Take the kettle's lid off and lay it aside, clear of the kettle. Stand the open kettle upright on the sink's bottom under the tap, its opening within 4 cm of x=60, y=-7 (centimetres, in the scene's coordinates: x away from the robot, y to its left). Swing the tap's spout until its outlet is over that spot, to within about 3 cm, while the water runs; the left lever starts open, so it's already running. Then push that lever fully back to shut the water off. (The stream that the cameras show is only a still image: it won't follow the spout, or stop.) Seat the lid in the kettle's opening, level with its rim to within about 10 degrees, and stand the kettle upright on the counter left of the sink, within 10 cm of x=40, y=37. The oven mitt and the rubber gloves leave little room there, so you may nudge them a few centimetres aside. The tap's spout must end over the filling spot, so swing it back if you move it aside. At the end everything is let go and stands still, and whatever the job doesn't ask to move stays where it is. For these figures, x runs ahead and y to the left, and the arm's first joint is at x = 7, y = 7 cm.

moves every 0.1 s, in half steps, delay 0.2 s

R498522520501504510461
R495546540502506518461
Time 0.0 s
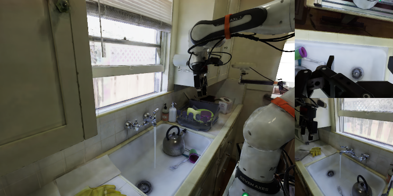C516 R572550424514596476442488419089e631481343

R496566554501508526464
R495576560500508532474
R493578562500508534484
R491576561500508534494
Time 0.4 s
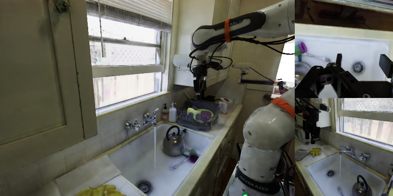C516 R572558430504597477441484421056e632481344

R491574561500508534500
R489574563500508534500
R490574565500508534500
R490574565502510534500
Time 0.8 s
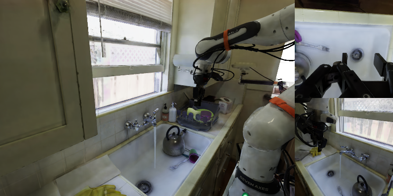C516 R571569440486597478440474424050e631480348

R490576567502508532500
R488574565502508532500
R486576567502508530500
R486576569504508531500
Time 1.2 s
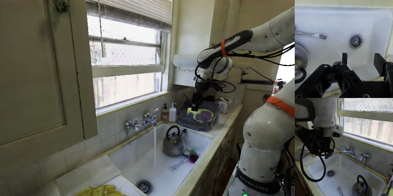C516 R571580449469593480441464427050e629478355

R488578571505508529500
R491578573509510525500
R493580576512512522500
R495578576512512520500
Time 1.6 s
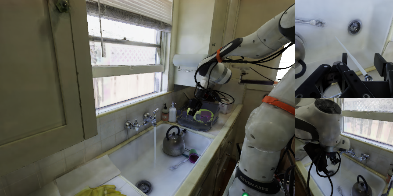C516 R569591458453587483444456430050e624477365

R497578578514512516500
R498580582519514512500
R502580587521514509500
R504582587524516503500
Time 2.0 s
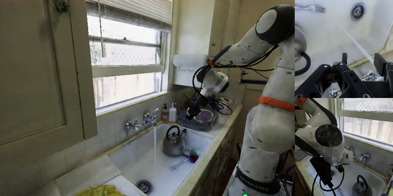C516 R567601466441580492444452433050e614477377

R506584587524516499500
R506584585525516497500
R504586585527518495500
R502586583529522495500
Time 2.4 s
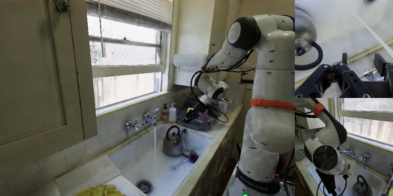C516 R567612477437577508439456434050e597480387

R506574571525518495500
R508576571527520491500
R509574578531524490500
R506560565527520491500
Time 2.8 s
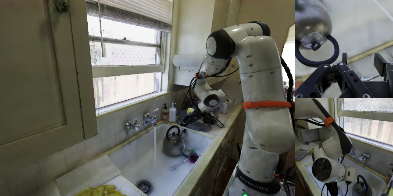C516 R566623486439575524431464437050e583486395

R507562563525520491500
R509558561525520491500
R509556563525520491500
R509544547517514490500
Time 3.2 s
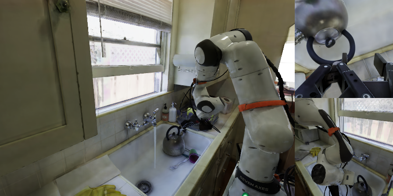C516 R566631494444572541423474441050e574492401

R507538541515512492500
R507532541515510494500
R505528539515510494500
R506526535513510493500
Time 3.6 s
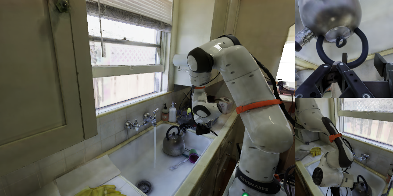C516 R566637498449570550419480445050e568497404

R504524531511508495500
R503520529511508495500
R503520529511506495500
R503518529511506495500
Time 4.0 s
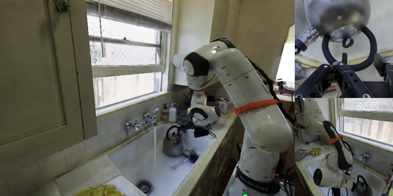C516 R566640501452568556416483448050e565501406

R501516524508504497500
R502512520506504497500
R500508516506502499500
R500504514
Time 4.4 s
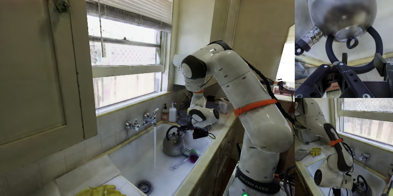C516 R567642503455567559414486450050e563503407

R499502512
R499502512
R499502510
R501502508
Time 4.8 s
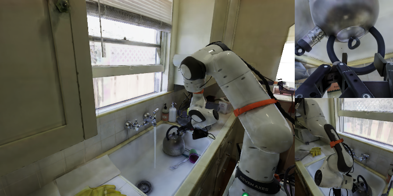C516 R567642504455566560414487451050e562504407

R502500504
hold
hold
hold
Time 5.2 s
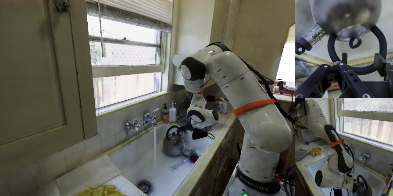C516 R567643505455566561414487450050e562505408

hold
R486514512
R477530527500502500500
R467546540
R464558548498504498500
R468564549
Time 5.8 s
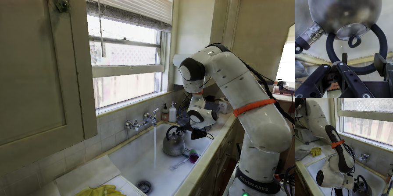C516 R564644508455564562414487451050e561507409

R472562549496504498500
R484548536494506497500
R488542535494506497500
R490534533494506497500
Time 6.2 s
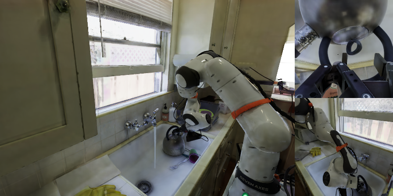C516 R558652514454564562414488450050e557515413

R490530531496506500500
R495522524496506500500
R500518518494506499500
R500514514494506499500
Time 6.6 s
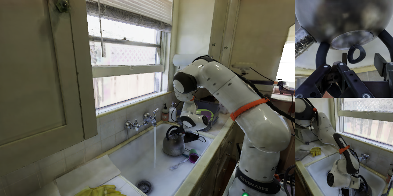C516 R556656517455564562414488450050e555520415

R501510512494506499500
R503506508494506497500
R504504504494506497500
R504504502496506500500
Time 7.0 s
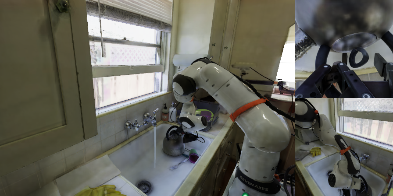C516 R555657519455564562414488450050e555522416

R504502502496506500500
R504504502496504500500
R504502502496504500460
R502502502496502500460
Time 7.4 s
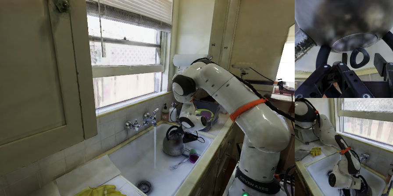C516 R556657519456565562414488451050e555522416

R500502500498500500460
R498502498498500498463
R498502496498498498469
R498502496498498498469
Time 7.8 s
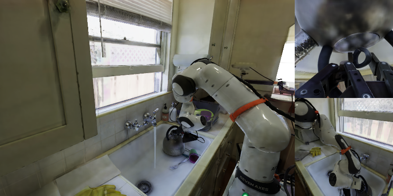C516 R556657520457565562413487453031e555523416

R498502496498498500469
R498502496
R500502496
R500502496
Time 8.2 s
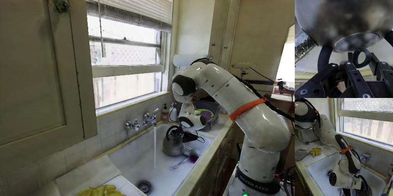C516 R556657520457565562413487453031e555523416

R500502496
R500490496
R500478496
R501474494
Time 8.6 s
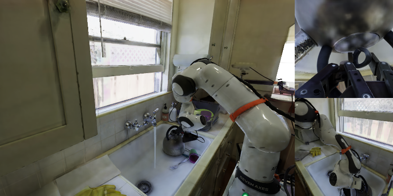C516 R556657519456566562413487452031e555523416

R501470494
R501470494
R500470496
R500472496
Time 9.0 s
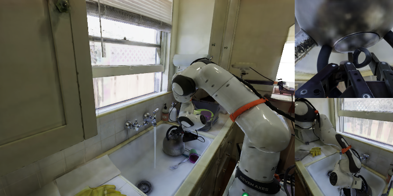C516 R556657519457567561413487452031e555522416

R500472496
R500472496
R500472496
R500474496
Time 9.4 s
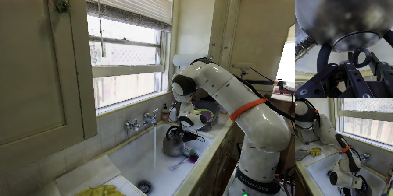C516 R556657519457567561413487452031e555522415

R500480496
R500488496
R502496498
hold
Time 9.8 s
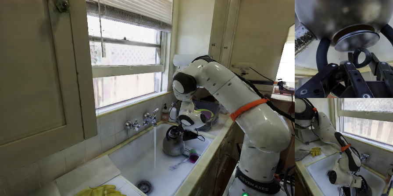C516 R556653519456566561413486453031e555520414

R502506502
R500506502
R500504502
R500504502
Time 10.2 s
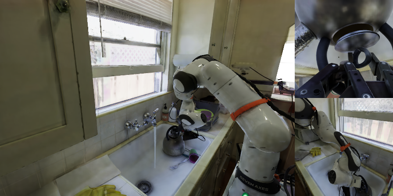C516 R556653518456566561413486453031e556519414

R500504502
R500504502
R500504502
R500504504
R513500479
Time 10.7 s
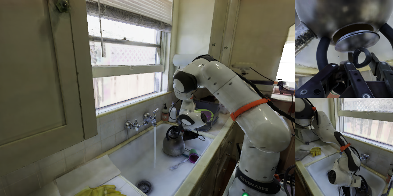C516 R556653518456566561413487452031e556519414

R523496456
R534486432
R540468418
R528462437504502504490
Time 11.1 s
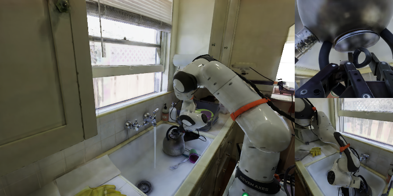C516 R559655514457568560413488452031e556517413

R526434435505502507490
R529412429505502507490
R536394418505502507490
R537384406503502508490
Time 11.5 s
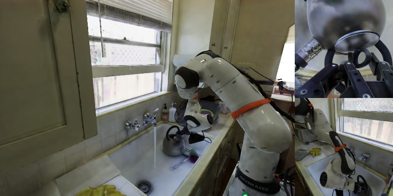C516 R565651505458568560413489452031e558511409

R523406424503500508490
R508434447503500508490
R498460470501500506490
R494478483
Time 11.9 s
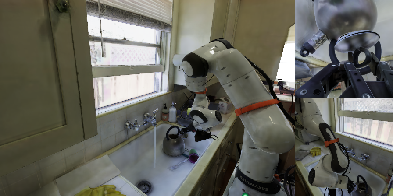C516 R570639496458566562413489452031e564500403

R495486489
R497488494
R498490496
R500490498
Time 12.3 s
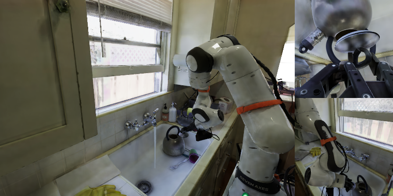C516 R569638494457566561413488452031e567496401

R502492500
R502496500
hold
hold
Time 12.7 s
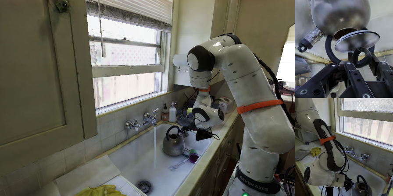C516 R569637494457566562413487452031e568495401

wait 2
R489506493498496500490e498502500
R457516473496486500490e496502500
R411530439490470499490e496500496
R357544397484450500490e495498493
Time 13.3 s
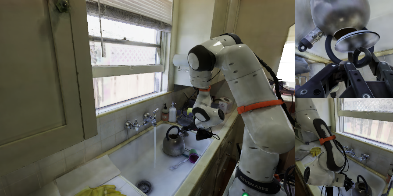C516 R569637493456566561414488451031e568495400

R316550353480432502490e495496489
R291548310478418501490e496494485
R352530358486440502490e501494490
R351522331488432503490e503490488
